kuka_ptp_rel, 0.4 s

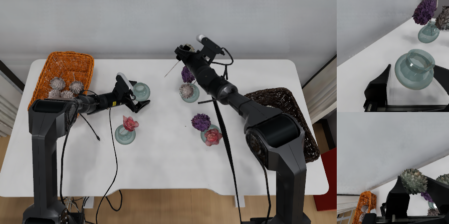R joints 23 125 -90 62 -10 -14, 570 -57 214, 85 26 -46, -10 -79 -61, 52. L joints -4 145 -79 68 -47 -28, 503 121 31, 51 -72 -47, -82 -58 0, 99. Camera 3 5 907, 43 0 -90, 2 -100 1

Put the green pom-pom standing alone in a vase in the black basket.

R: PTP_REL {A1 -6.01, A2 -4.91, A3 3.74, A4 -3.84, A5 7.40, A6 -1.01}
R: GRIP(27.9)
L: PTP_REL {A1 2.47, A2 -4.61, A3 5.79, A4 0.89, A5 -0.56, A6 0.81}
L: GRIP(99.7)
